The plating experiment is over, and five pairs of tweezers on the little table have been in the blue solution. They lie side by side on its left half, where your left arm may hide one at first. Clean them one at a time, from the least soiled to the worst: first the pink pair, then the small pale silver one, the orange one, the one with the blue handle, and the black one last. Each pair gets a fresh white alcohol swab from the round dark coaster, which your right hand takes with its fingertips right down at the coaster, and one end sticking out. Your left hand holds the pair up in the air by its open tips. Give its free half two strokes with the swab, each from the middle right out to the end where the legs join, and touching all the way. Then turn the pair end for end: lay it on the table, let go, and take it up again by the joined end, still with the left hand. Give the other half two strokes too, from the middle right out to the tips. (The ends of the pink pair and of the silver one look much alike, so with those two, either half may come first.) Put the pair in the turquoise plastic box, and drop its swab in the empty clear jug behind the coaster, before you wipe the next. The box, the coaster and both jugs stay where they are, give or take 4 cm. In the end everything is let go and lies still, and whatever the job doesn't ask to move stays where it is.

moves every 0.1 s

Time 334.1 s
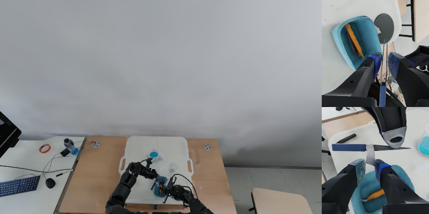C546 R501769336418534547549499587011e573730271 L504770347571571500566434465009e447731297

R491499483 L503498499
R490501479 L502498499
R490502478 L502498500
R489502478 L502498500
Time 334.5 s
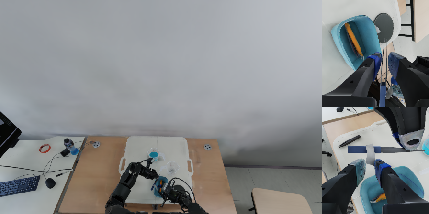C546 R497769330419533548550498587011e572730268 L504770346571571499566434465009e447731297

R489502477 L502498501
R489502477 L502498501
R490503476 L502498501
R490504476
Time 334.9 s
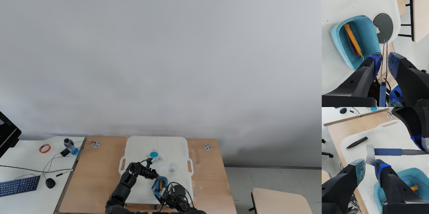C546 R493769323418533547549498587011e572730264 L505769346572569500565433464009e447731297

R497499480
R506488488 L496504500
R516485498 L490511500501499507491
R524489504 L487517500503497510491
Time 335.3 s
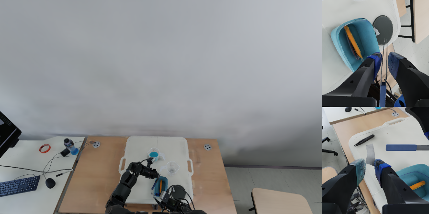C546 R496766319418534545548500587011e575727262 L504769348570572502567436464009e447731297

R528493514 L485520500504496512491
R529497520 L484524497503496513491
R525500521 L486521497502497511491
R526500524 L486520497503496511491
